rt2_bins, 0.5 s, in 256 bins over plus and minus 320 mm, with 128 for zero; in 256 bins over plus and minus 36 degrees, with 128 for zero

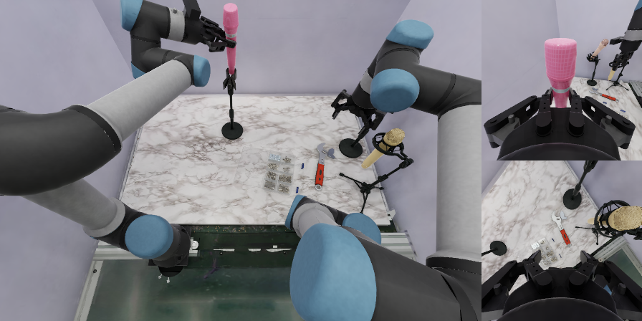R 327 -310 321, 1 0 -100, -67 -74 0, 85. L 564 78 459, 33 -84 -43, -94 -31 -13, 32. Camera -105 45 851, 49 -1 -87, -1 -100 0

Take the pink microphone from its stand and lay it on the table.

0 128 128 128 128 128 128 0 127 130 136 138 139 137 255
